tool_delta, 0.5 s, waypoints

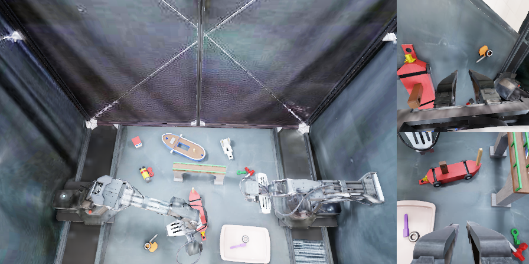R 213 1048 219, -57 82 2, 2 0 100, 9. L -77 1180 100, -35 92 -18, -87 -39 -29, 29. Camera 1251, 1 90 44, 100 -1 0

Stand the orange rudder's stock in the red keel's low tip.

R500500500500500500501 L507519510491518568501
